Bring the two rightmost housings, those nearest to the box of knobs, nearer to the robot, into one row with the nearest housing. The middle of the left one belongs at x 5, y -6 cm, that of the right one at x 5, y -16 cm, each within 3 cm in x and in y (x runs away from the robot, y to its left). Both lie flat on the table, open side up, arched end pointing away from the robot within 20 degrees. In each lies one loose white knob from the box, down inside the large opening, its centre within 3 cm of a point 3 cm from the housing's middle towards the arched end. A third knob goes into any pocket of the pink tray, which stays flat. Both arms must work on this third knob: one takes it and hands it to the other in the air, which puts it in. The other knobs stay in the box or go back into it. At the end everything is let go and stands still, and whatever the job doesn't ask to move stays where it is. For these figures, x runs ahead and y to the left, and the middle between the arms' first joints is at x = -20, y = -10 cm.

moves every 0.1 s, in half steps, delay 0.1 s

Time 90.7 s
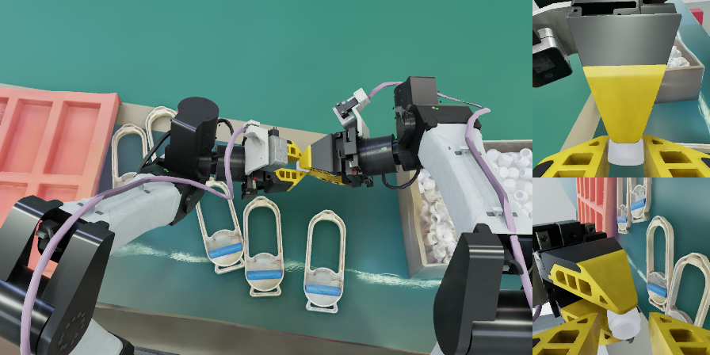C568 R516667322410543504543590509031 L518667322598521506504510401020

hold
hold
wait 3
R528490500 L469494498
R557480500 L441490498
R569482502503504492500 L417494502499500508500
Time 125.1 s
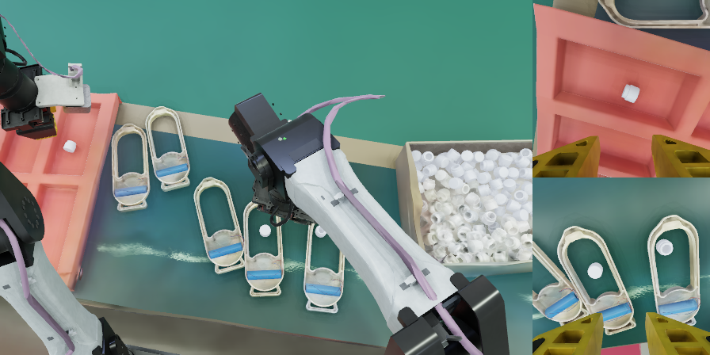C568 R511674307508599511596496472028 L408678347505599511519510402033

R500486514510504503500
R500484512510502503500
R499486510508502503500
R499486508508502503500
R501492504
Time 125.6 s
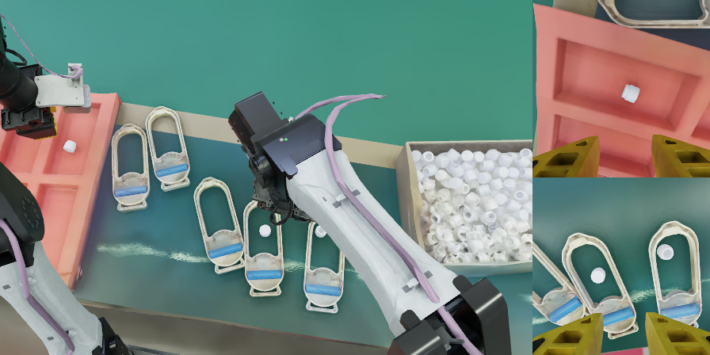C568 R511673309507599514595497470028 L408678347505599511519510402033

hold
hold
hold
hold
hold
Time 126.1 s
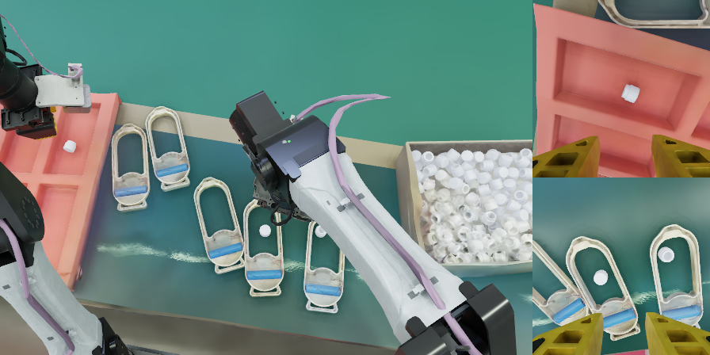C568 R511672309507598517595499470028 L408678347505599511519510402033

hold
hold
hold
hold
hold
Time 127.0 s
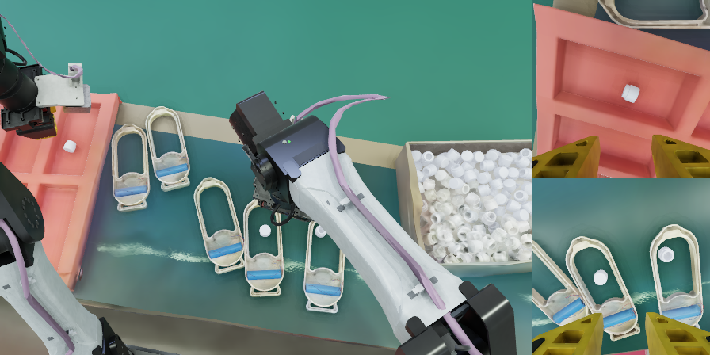C568 R511672309507598517595499470028 L408678347505599511519510402033

done
